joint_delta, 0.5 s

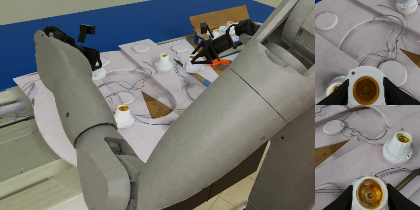R joints -6 -26 26 119 -14 -52 24, 517 -5 174, 51 66 -55, 79 -62 0, 44. L joints 14 43 -1 -94 1 37 73, 615 360 209, 41 -60 -68, -82 -57 1, 44. Camera -152 594 639, 66 -43 -62, -54 -84 1

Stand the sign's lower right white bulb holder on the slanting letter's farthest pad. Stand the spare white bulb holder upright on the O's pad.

R480550455434507492433456 L577448451547463550442456
